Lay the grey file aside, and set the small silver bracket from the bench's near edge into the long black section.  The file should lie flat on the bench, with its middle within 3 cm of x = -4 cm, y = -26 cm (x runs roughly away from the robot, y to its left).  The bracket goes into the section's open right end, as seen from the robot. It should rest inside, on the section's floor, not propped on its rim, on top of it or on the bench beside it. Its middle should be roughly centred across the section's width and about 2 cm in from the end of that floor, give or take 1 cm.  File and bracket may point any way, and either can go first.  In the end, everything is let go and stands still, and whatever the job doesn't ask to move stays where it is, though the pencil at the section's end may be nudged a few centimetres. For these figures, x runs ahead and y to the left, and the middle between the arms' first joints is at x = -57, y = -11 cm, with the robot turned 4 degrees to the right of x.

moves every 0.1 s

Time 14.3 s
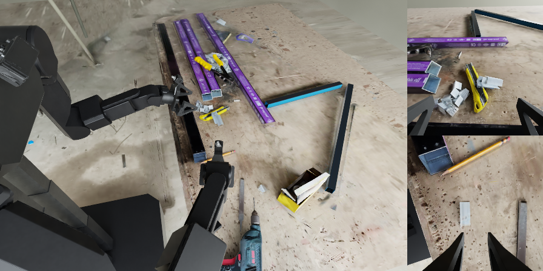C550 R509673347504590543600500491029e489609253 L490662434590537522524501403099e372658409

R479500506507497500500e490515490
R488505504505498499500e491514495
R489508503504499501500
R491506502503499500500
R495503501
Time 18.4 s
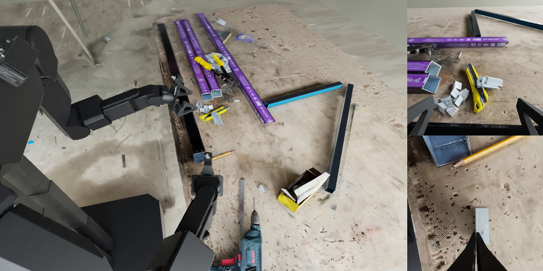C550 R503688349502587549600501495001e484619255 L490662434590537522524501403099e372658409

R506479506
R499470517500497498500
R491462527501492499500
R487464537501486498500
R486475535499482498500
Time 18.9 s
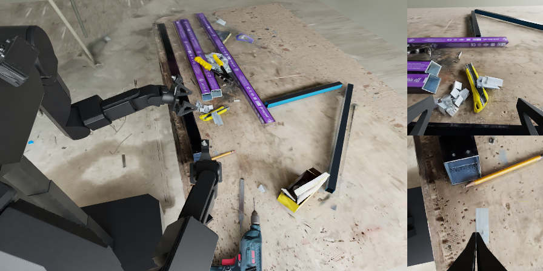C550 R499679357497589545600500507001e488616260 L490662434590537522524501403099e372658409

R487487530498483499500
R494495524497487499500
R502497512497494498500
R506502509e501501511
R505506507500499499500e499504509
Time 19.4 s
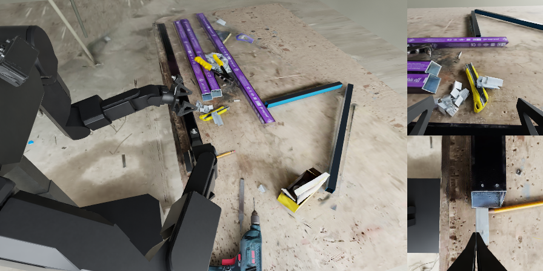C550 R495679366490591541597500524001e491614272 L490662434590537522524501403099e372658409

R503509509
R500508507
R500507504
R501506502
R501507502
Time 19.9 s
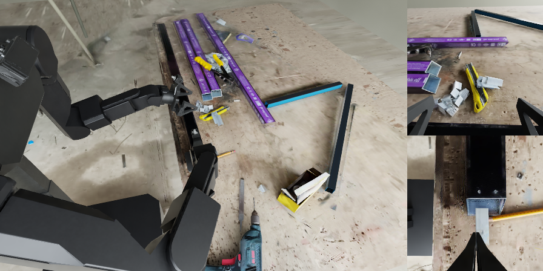C550 R495683368490590542597500524001e490616275 L490662434590537522524501403099e372658409

R499505502
R500505501
R500506500
R501507499
R499504499
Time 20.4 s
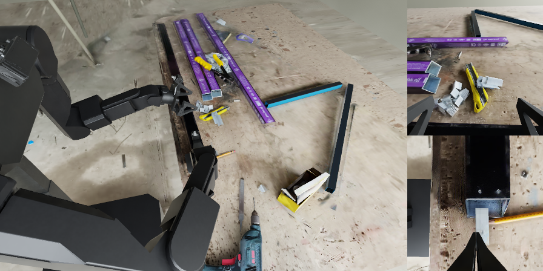C550 R495685368490590542597500524001e490617276 L490662434590537522524501403099e372658409

R500501500
hold
hold
R500499507
R500500513
R500499515
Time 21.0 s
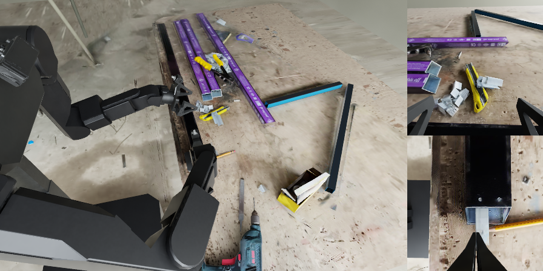C550 R494686372489590542597500524001e490617279 L490662434590537522524501403099e372658409

R502499512
R504498508
R504498507
R503497505
R504497505
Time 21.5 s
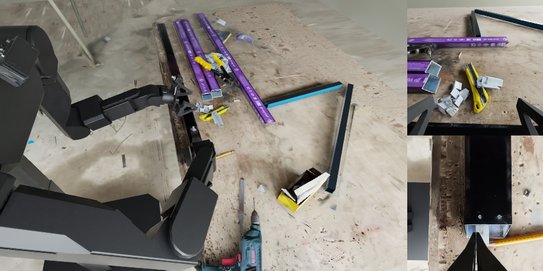C550 R493686375489590541597501524001e489618283 L490662434590537522524501403099e372658409

R506497506
R505497505
R505497504
R505498502
R505498502
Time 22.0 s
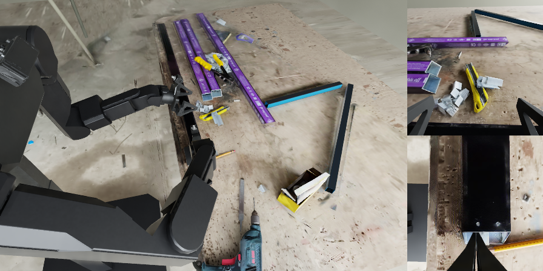C550 R493687377489590542597501524001e489618285 L490662434590537522524501403099e372658409

R505498501
R505497500
R506497499
R505497500
R505497499
R505497499
R505497500
R505497500
R505497499
R505497499
R505497500
R505497500
R505497498
R505497497
R505497497
R504497498
R504496499
R504497499
R504497498
R505497498
R504497498
R504497498
R504497498
R504496499
R504496499
R503496500
R503496499
R504497498
R505497497
R505497497
R505497497
R505497497
R505498497
R506497497
R505497497
R505497497
R505497497
R505497497
R505497497
R506497497
R505498498
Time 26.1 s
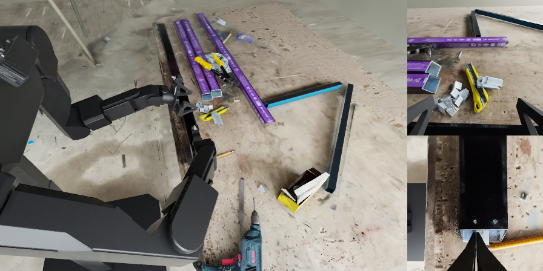C550 R494687377489590541597501524001e489617285 L490662434590537522524501403099e372658409

R502498500
hold
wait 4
R501499500500500500515
R501499500500500500515
R500500500500500500512
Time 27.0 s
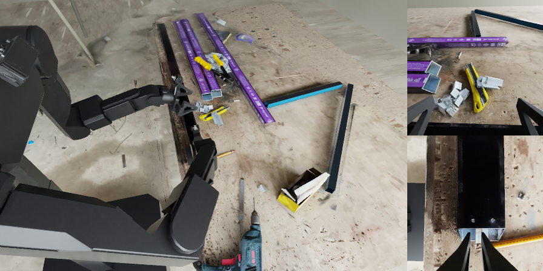C550 R495686377490590541597500524014e490617285 L490662434590537522524501403099e372658409

hold
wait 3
R501498500
R503495500
R504487495
R505480490
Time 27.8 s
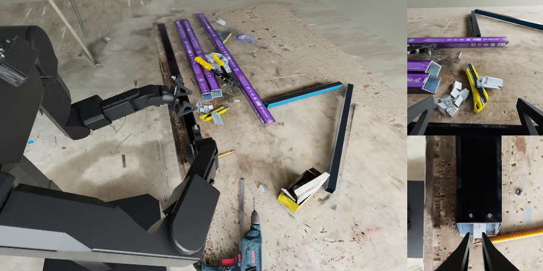C550 R496685375490591540597500524014e490616283 L490662434590537522524501403099e372658409

R503474488501500500518
R502471492502500500518
R498464487503499500540
R495459479502499500540
R495471482502499500527
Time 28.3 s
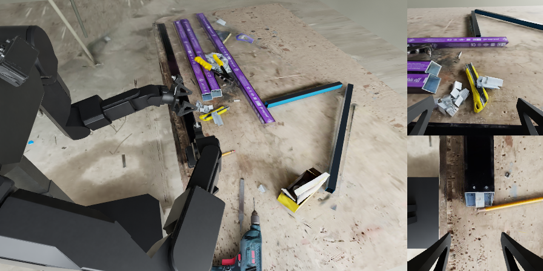C550 R498671365491592539597500523065e492611272 L490662434590537522524501403099e372658409

R493486493503499500508
R489496498e496507493
R488497498
R488500496
R490503493
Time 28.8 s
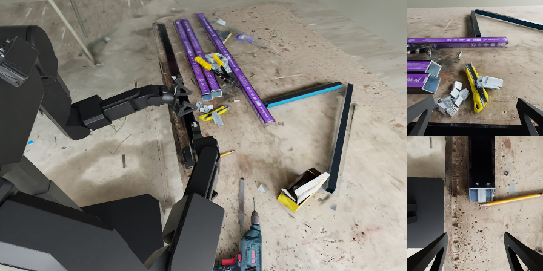C550 R496668362492591541597499523069e492610267 L490662434590537522524501403099e372658409

R491502497
R492501500
R493501501
R493502501
R493502501
R493502501
R493502501
R493502501
R493502501
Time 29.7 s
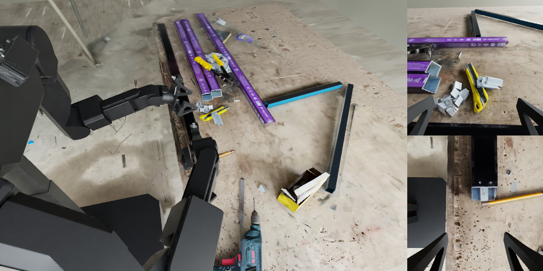C550 R495668362491591541597499524069e492611266 L490662434590537522524501403099e372658409

R495502500
R497500500
hold
hold
hold
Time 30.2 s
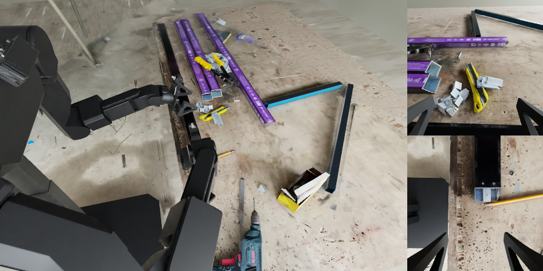C550 R494668362490591541597500524069e491611266 L490662434590537522524501403099e372658409

hold
hold
hold
hold
hold
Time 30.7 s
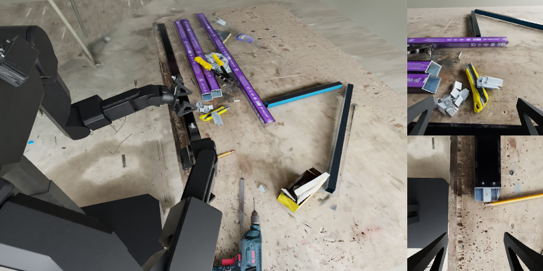C550 R494668362490591541597500524069e491611266 L490662434590537522524501403099e372658409

hold
hold
hold
hold
hold
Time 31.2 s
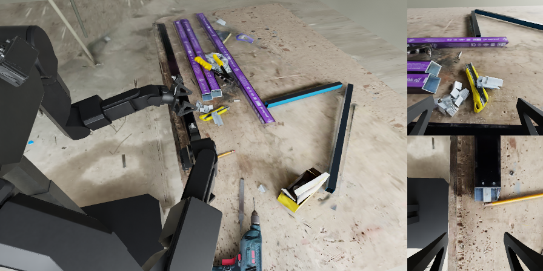C550 R494668362490591541597500524069e491611266 L490662434590537522524501403099e372658409

done
